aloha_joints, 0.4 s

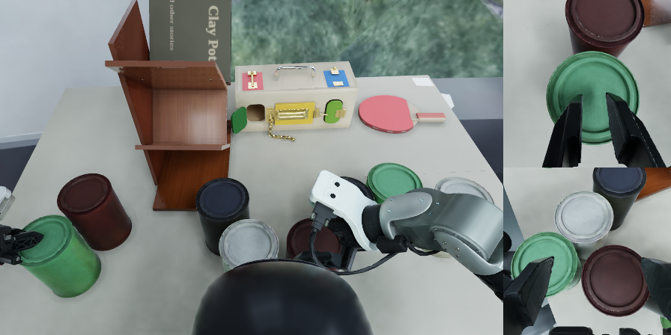R joints -85 -76 40 -19 89 68 24, 270 -59 212, 27 66 -70, 92 -39 -1, 80. L joints -62 101 -56 34 -65 36 -55, 292 402 166, 62 -15 -77, -23 -97 1, 20. Camera 7 7 674, 65 4 -76, 3 -100 -3
[-1.086, 1.761, -0.980, 0.594, -1.138, 0.632, -0.962, 0.25, -1.491, -1.333, 0.693, -0.331, 1.554, 1.188, 0.421, 0.99]

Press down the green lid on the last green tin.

[-0.993, 2.040, -1.078, 0.507, -1.363, 0.470, -1.053, 1.00, -1.491, -1.333, 0.693, -0.331, 1.554, 1.188, 0.421, 1.00]
